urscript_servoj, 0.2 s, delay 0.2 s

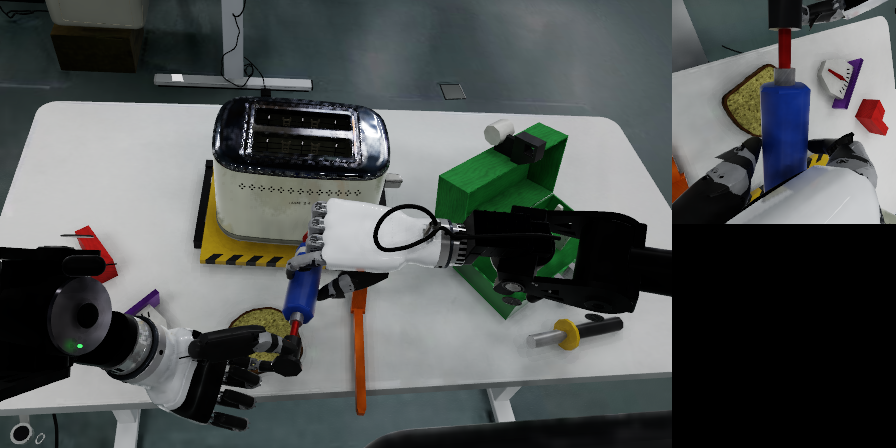R joints 67 -9 5 71 -120 -24 17, 355 126 128, -4 58 -81, 29 79 55, 34, tips 23 127 185, 26 179 204, 3 129 154, -17 138 147, -37 148 142. L joints -127 61 69 -121 -43 -6 23, 252 152 147, 18 -97 -14, -15 11 -98, 23, tips -20 108 198, -26 165 206, -4 124 152, 14 136 145, 32 148 139. Camera -3 196 690, 62 -16 -77, -11 -99 12
servoj([1.1705, -0.1556, 0.0866, 1.2404, -2.0919, -0.4179, 0.2954]) # right
rq_move(162) # right
set_thumb([0.023, 0.127, 0.185]) # right
set_index([0.026, 0.179, 0.204]) # right
set_middle([0.003, 0.129, 0.154]) # right
set_ring([-0.017, 0.138, 0.147]) # right
set_little([-0.037, 0.148, 0.142]) # right
servoj([-2.2238, 1.0607, 1.1999, -2.1119, -0.7468, -0.1002, 0.4006]) # left
rq_move(194) # left
set_thumb([-0.020, 0.108, 0.198]) # left
set_index([-0.026, 0.165, 0.206]) # left
set_middle([-0.004, 0.124, 0.152]) # left
set_ring([0.014, 0.136, 0.145]) # left
set_little([0.032, 0.148, 0.139]) # left

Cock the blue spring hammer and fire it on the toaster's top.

servoj([1.1711, -0.1566, 0.0866, 1.2364, -2.0908, -0.4187, 0.2996]) # right
rq_move(255) # right
servoj([-2.2346, 1.0784, 1.2112, -2.1220, -0.7343, -0.0973, 0.4041]) # left
rq_move(149) # left
set_thumb([-0.023, 0.103, 0.198]) # left
set_index([-0.028, 0.171, 0.207]) # left
